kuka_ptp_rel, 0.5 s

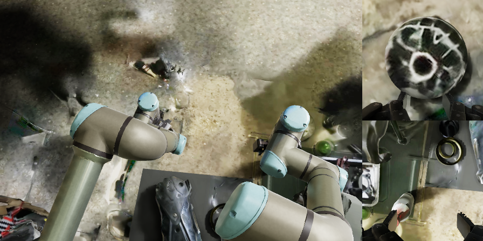R joints 71 -69 119 -140 -91 -25, 520 -263 374, -1 0 -100, -11 99 0, 87. L joints 76 -14 83 -159 -90 -76, 667 198 21, -1 0 -100, -89 46 0, 56. Camera 60 -14 1724, 37 5 -93, 14 -99 0

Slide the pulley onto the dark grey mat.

R: GRIP(87.1)
L: PTP_REL {A1 -7.82, A2 -1.30, A3 5.16, A4 -3.85, A5 -0.12, A6 -0.17}
L: GRIP(56.3)
